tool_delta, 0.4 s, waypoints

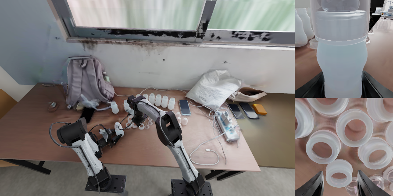R -55 764 452, -1 100 1, 62 -1 79, 47. L -199 762 379, 76 10 64, 65 -1 -76, 49. Camera 799, 0 74 68, 100 0 0

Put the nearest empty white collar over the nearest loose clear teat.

R490497513501496500499 L500500500500500500458
